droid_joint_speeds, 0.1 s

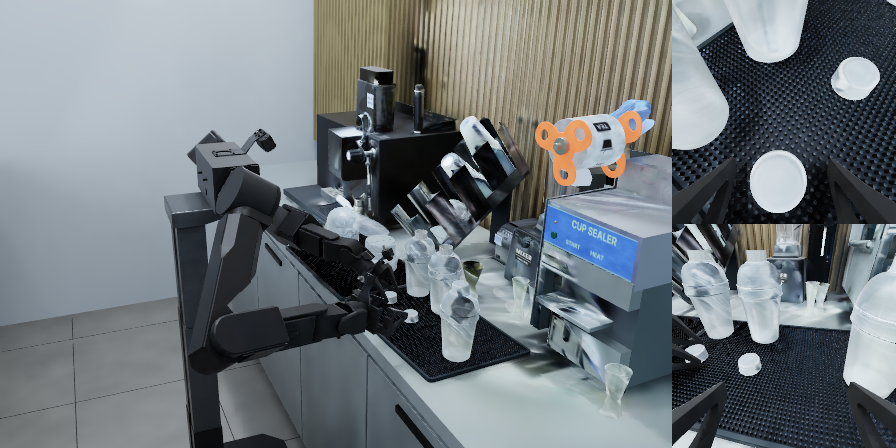R joints 33 48 -1 -120 -41 -5 -3, 434 -313 102, 95 27 -14, 27 -96 -1, 95. L joints 40 -16 -75 94 42 22 -41, 541 -89 18, 50 -58 -64, -76 -65 -1, 71. Torso joints 20. Base. Camera -196 -1588 840, 33 88 -34, 93 -36 0

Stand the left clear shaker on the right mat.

[0.00, 0.00, 0.00, 0.00, 0.00, 0.00, 0.00, 0.04, 0.00, -0.01, 0.01, 0.14, 0.00, 0.05, -0.20, 0.28, 0.000, 0.000, 0.000, 0.00]
